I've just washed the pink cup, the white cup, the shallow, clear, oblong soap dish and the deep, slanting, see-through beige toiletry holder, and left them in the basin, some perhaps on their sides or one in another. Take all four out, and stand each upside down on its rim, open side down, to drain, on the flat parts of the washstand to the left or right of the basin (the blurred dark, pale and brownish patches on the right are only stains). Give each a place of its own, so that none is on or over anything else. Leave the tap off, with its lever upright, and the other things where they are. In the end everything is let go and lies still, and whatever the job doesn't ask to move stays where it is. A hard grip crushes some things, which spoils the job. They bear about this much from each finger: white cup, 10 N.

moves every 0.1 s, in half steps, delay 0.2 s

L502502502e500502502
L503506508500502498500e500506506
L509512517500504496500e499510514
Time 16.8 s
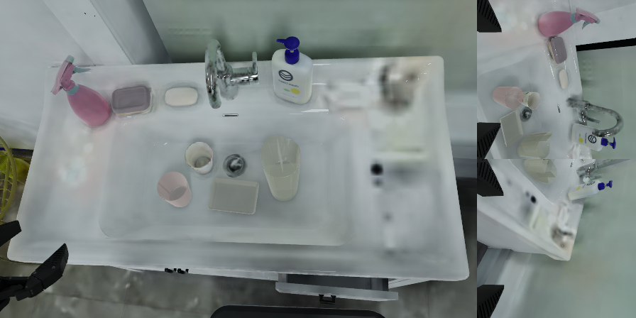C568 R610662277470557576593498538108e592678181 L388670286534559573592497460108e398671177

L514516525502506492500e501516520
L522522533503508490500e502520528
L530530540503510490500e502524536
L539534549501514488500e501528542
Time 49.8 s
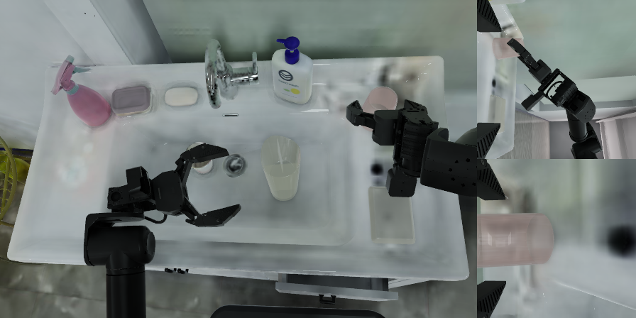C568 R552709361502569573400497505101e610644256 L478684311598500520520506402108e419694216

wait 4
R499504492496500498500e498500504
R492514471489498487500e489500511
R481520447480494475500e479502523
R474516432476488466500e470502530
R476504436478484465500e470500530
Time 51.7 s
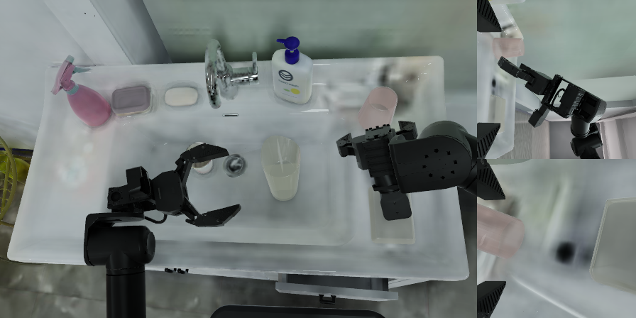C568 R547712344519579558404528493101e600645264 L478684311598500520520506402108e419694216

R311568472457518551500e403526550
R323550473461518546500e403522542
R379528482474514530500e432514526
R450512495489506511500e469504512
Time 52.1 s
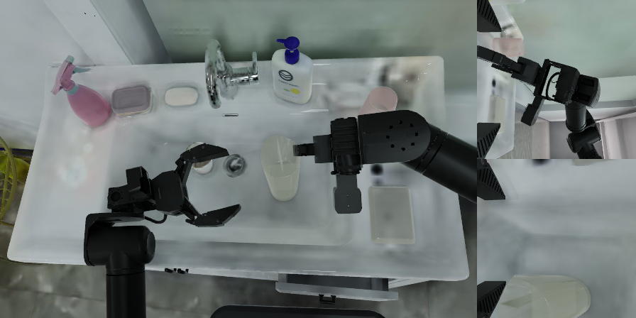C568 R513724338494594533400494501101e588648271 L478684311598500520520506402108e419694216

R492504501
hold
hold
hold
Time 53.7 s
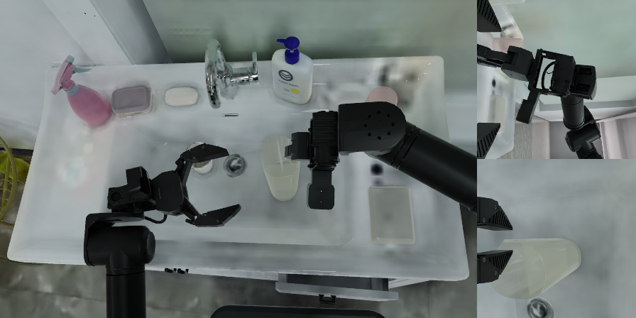C568 R507725337491595529401489504027e581650273 L478684311598500520520506402108e419694216

R494574526512500503500e484526493
R499594520510498501500e481532491
R500560500e488520493
R500518498
hold
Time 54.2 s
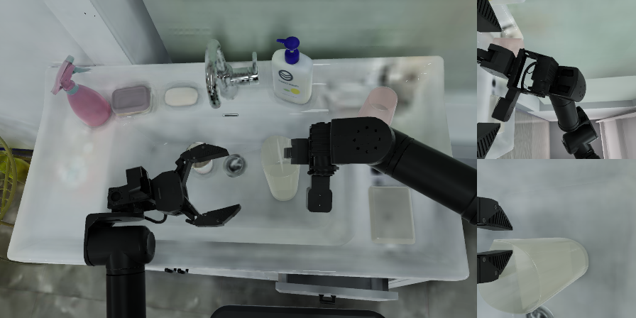C568 R506737341489593534401488502027e580653272 L478684311598500520520506402108e419694216

hold
hold
R500500500500500500472
R500500500500500500472
R500500500500500500481
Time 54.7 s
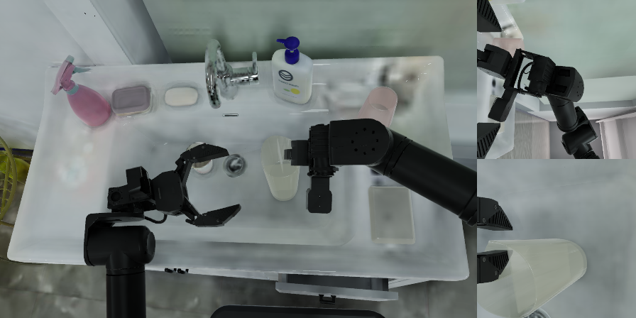C568 R506737342489593534401487502012e579653272 L478684311598500520520506402108e419694216

hold
hold
hold
R494498496498504504496e504504496
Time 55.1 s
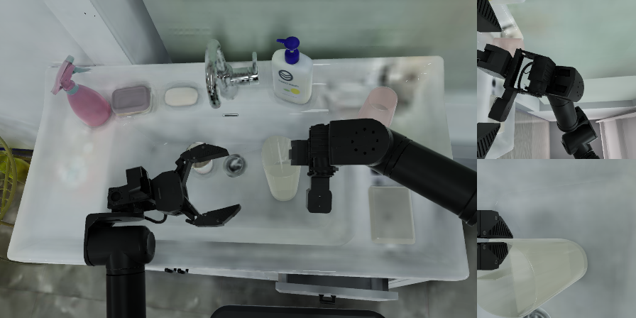C568 R506737342489593534401487502004e580654271 L478684311598500520520506402108e419694216

R481492489493516516496e509514489
R465480480484530531496e513526479
R457466477475542543496e518534469
R463456478467552550496e522540461
R477452479459558552496e525544455
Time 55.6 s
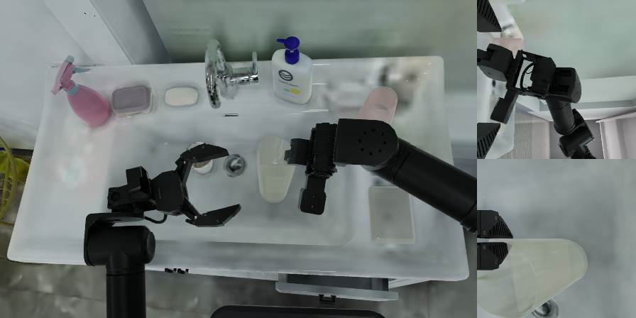C568 R500735338477594527407471523004e582658268 L478684311598500520520506402108e419694216

R497452480455558551496e527544450
R511454481455556547496e529540448
R523460481455550541496e527534448
R525464482460540534496e523528455
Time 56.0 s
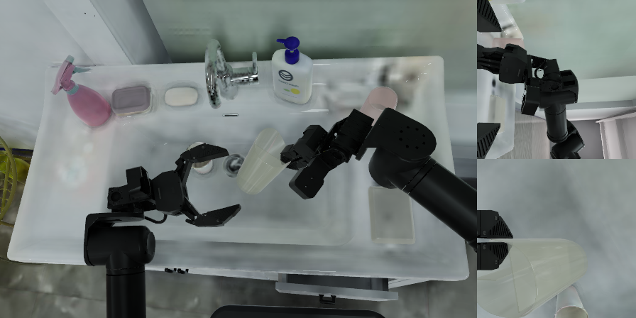C568 R499726333453588512439458568004e586666259 L478684311598500520520506402108e419694216

R523472485470530526496e518520463
R515478491483518517496e513512477
R504488496494508508496e507504490
R498490500
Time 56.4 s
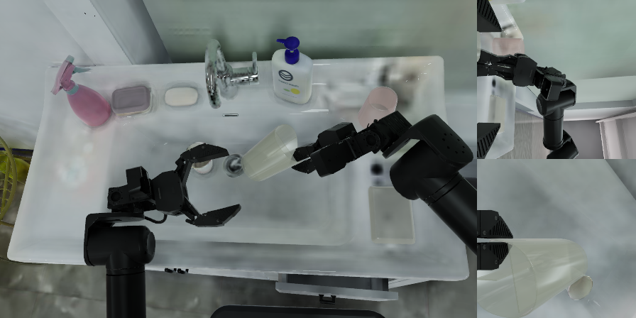C568 R503721330440580505464467587004e590670252 L478684311598500520520506402108e419694216

R496492502
R498492502
R498492502
R498494502
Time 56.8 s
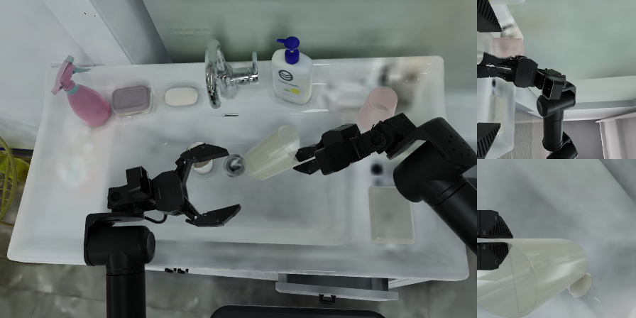C568 R503721329439579505465467588004e590671251 L478684311598500520520506402108e419694216

R498494502
R498496502
R498496502
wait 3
R496492498496502504496e498502498
R485480485485510517496e495514486
R476464468468520534496e494528468
R475452450453524545496e491538451
R485440445447526551496e490542439
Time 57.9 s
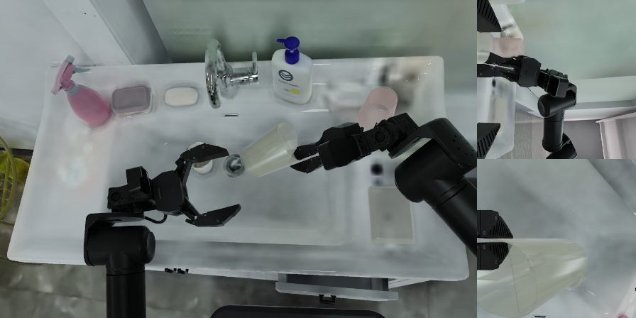C568 R500714326427568500479477595004e590674247 L478684311598500520520506402108e419694216

R496434442442526554496e490542431
R510434440445522553496e491540427
R519440445451516547496e492532431
R523452455462512538496e494524443
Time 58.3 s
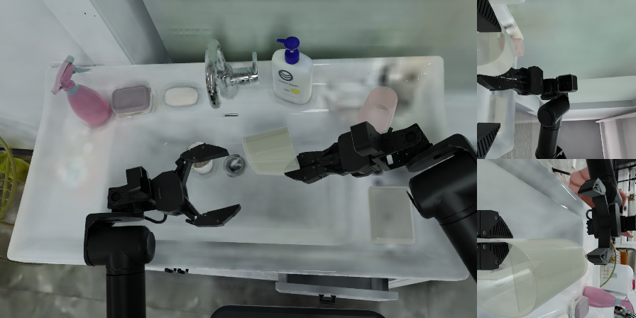C568 R499700315407535494498511599004e588681236 L478684311598500520520506402108e419694216

R518474471477508523496e496514462
R507492484489502509496e497506482
R501500492
R498502494
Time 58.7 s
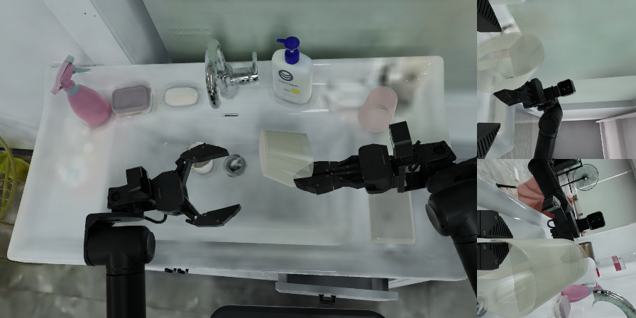C568 R502694311402521495500525597004e587684229 L478684311598500520520506402108e419694216

R500502496
R498502496
R498502496
hold
hold
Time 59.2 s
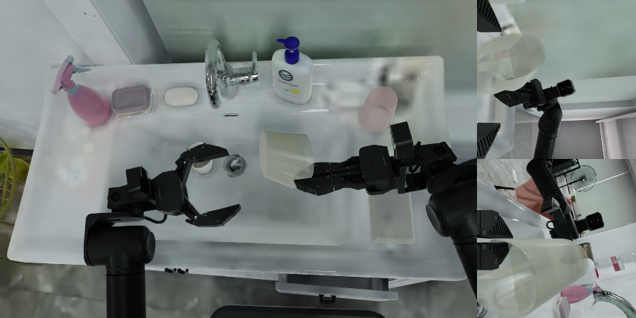C568 R502695310402520494499525597004e587684229 L479684312598500521521505402108e421695219

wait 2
L517508521488500493500e511502519
L552522559467504482500e535506556
L570522567461506478500e544504571
L544508537481504489500e525502542
L511500511
hold
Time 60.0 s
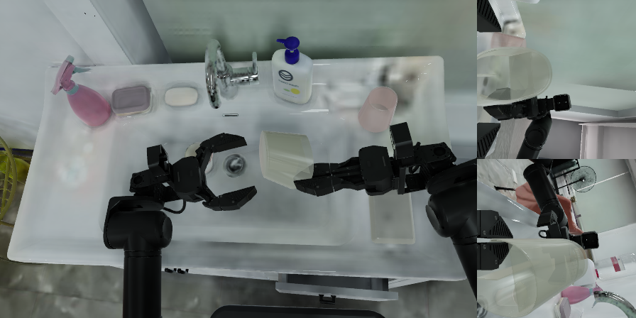C568 R502695310402520494499525597004e587684229 L487687321598493519518485403108e425695224

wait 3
L524502506e512502505
L567502512e531504512
L583498511e537504514
L550494503e521502509
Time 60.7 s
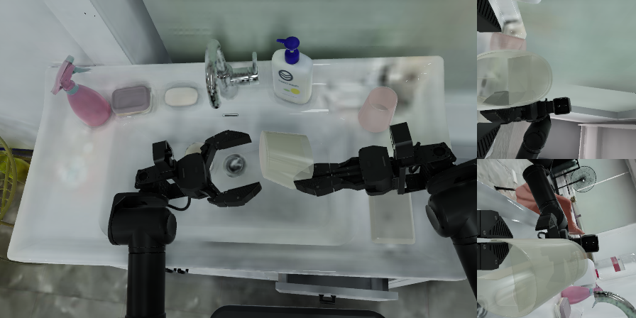C568 R502695310402520494499525597004e587684229 L493688323598494520519485403108e427695226

L512496501
hold
hold
hold
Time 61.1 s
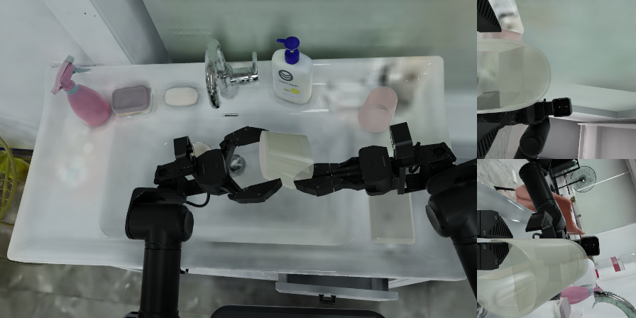C568 R502695310402520494499525597004e587684229 L499687323598494519518485403108e431696228

L500498502500500500463
L500498502500500500463
L500500500500500500468
L500502500498500500482e480498501
L500502502498498500485e480498501
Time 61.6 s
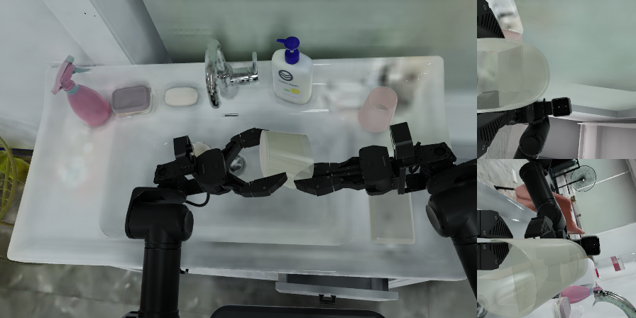C568 R502695311402521494500525597004e587684229 L499687323598494518517485403088e430696228

L502502502500500500485
R500500500500500500540 L500500502500500500485
R500500500500500500540
R500500500500500500540
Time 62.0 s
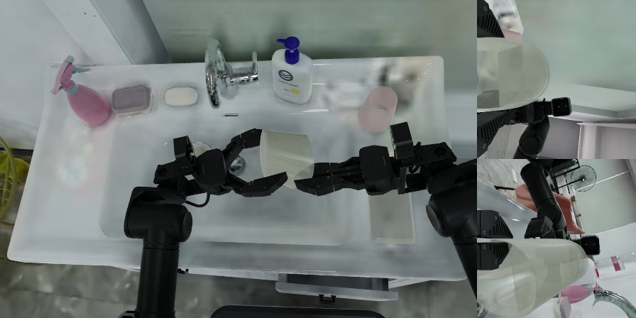C568 R502695310402520494499525597009e587684229 L499687323598494519518485403088e428695228

R502504502500500498540 L502496496
R502504502500500498530 L502496498
R504504504500502498519
R504502504500502498508
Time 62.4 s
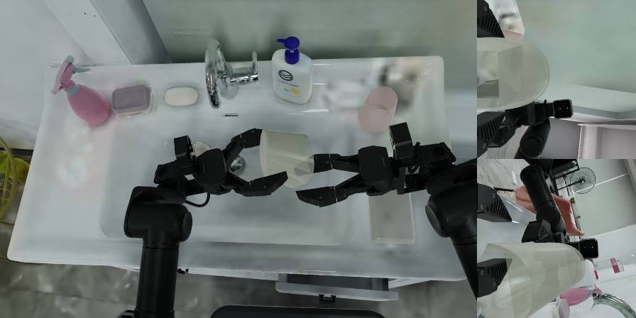C568 R501694310402520493499525597065e587684229 L499688323598494519518484403088e428695228

R502502502
hold
hold
hold
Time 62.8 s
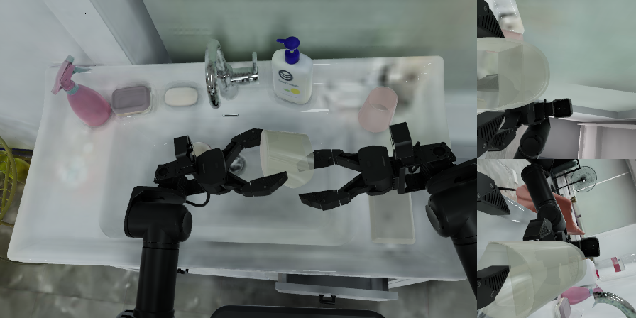C568 R502694310402521494499525597069e587684229 L498687323598494517516486402088e423693230

L468470492512506507490e473494508
L408404464532524526490e418474531
L366352435549536543490e375452550
L390368439544528539490e393450541
L452440467521512519490e453474517
L491490491504502506490
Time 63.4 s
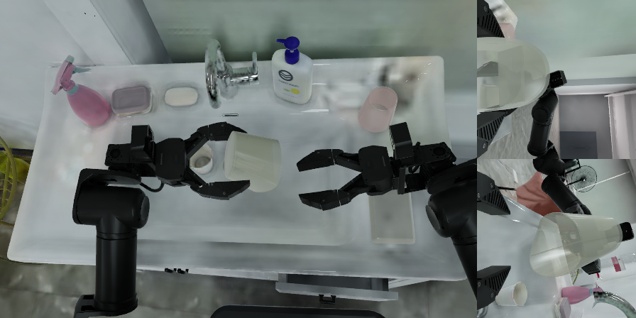C568 R502694310402521494499525597069e587684229 L479666313599514500498512401088e412689234

hold
hold
hold
hold
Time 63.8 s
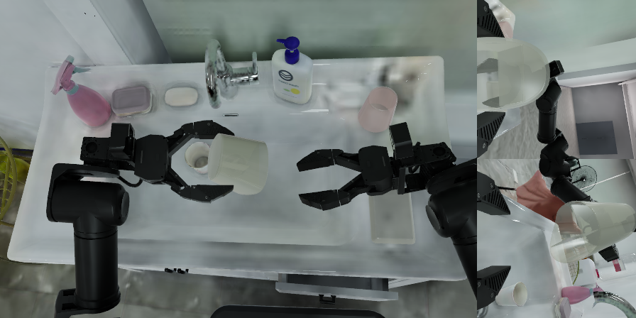C568 R502694310402521494499525597069e587684229 L478665312598517499497513401088e406686236

L492514507496498506490e494496500
L464548526487490519490e474486500
L421590549474476538490e450472501
L368620566463462554490e428454499
L313628570456450563490e414438501
L263616565456440567490e410424498
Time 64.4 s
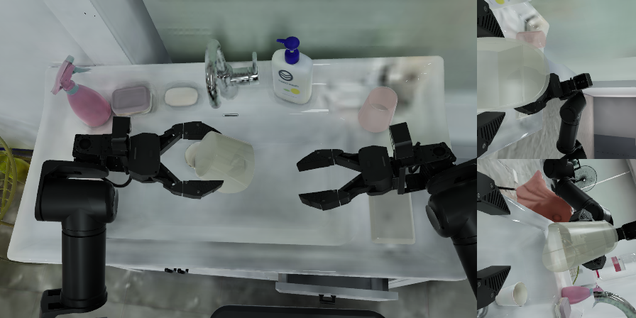C568 R502694310402521494499525597069e587684229 L458685322587547511516494401088e396679236

L228584551462432568490e414414499
L211544534468428566490e422410497
L221504514476430561490e434410496
L257472501485438549490e448418495
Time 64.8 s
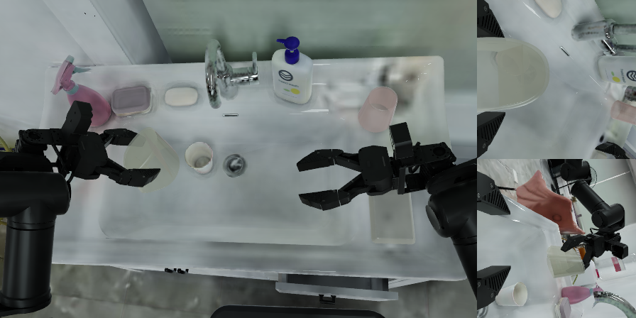C568 R502694310402521494499525597069e587684229 L410700331551583525559488420088e382666235

L314460492492452538490e462434496
L384466493496470524490e478458497
L454484497499486510490e492484499
L490498499
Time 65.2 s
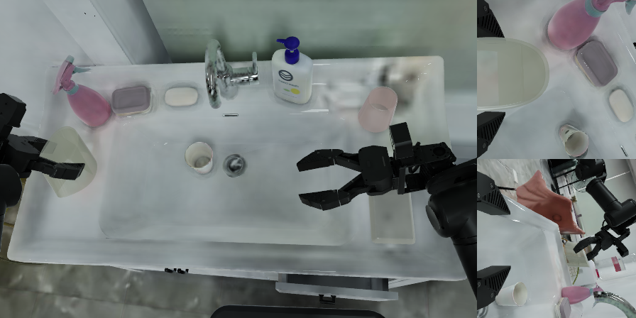C568 R502694310402521494499525597069e587684229 L371694330516594530584503446088e373653235

hold
hold
hold
hold
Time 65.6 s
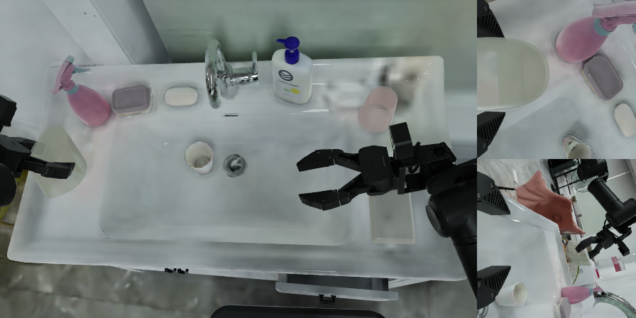C568 R502694310402521494499525597069e587684229 L370694330514594530585504448088e373653234

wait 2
L496534502500500502490e508516499
L496602502497500510490e522548493
L500626496495500510490e529558490
L509576491e516534493
L500518496
hold
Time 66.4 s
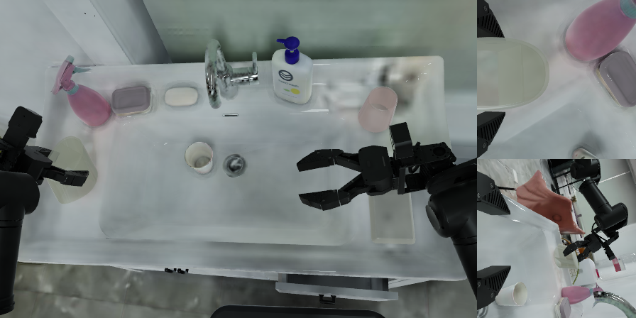C568 R502694310402521494499525597069e587684229 L370711330509595529585508448088e376659233

hold
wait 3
R500500500500500500512 L500502498500500500521
R500500500500500500512 L500502498500500500521
R500500500500500500510 L500500500500500500518
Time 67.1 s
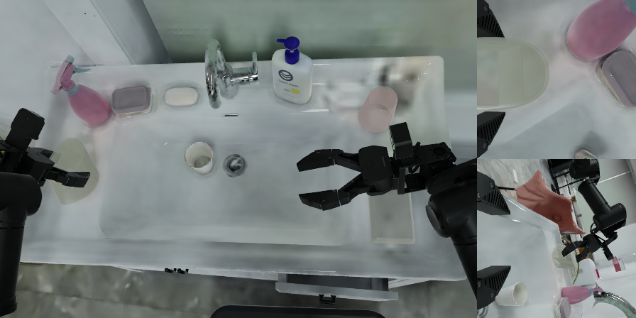C568 R502694310402521494499525597071e587684229 L369711330509595529585508448089e377660233

L500498502500500500509
hold
hold
hold
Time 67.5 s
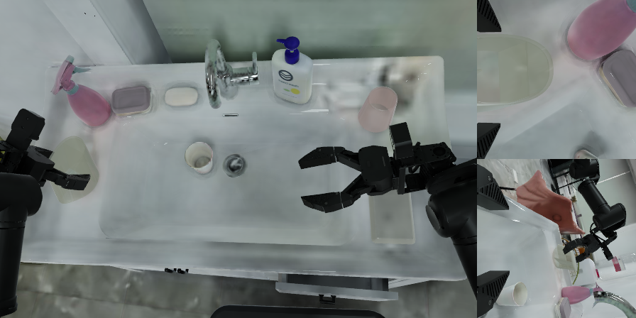C568 R502694310402521494499525597081e587684229 L370711330509595529585508448108e377659234

L510456531510510501500e499494510
L531374580532526504500e498484526
L535344588538530508500e496480528
L521404547524516506500e497486516
L507474512506504500500
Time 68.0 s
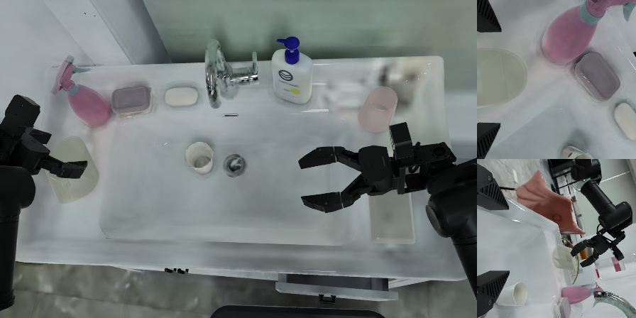C568 R502694310402521494499525597081e587684229 L374693341511590542577519439108e376658236

hold
hold
hold
L530532502498506498500e510516503
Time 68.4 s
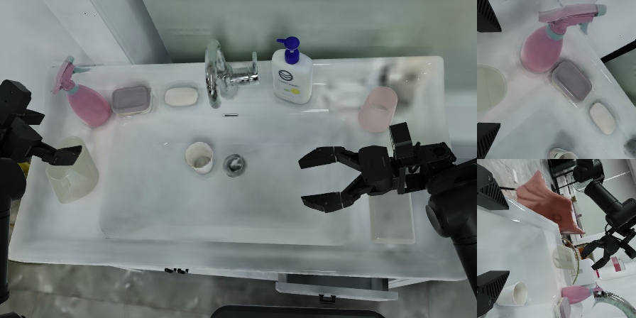C568 R502694310402521494499525597081e587684229 L375690343512589544575521438108e377658238

L606610509492522494500e537552510
L710686507487542485500e571588520
L658634500489530489500e553560515
L689618490493534488500e561558516
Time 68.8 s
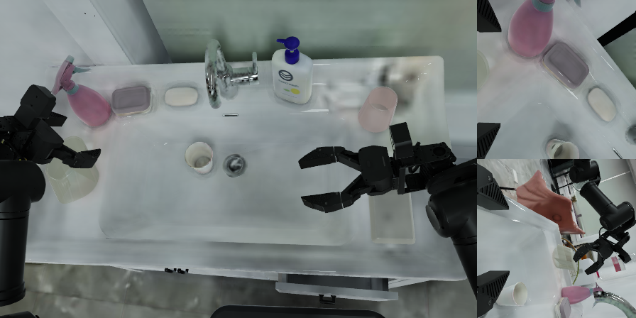C568 R502694310402521494499525597081e587684229 L399712344524590537565513425108e384666239

L729614490499540486500e579564519
L682592475493532488500e559548512
L595538488498516494500e532522508
L536510502502506498500e514508505
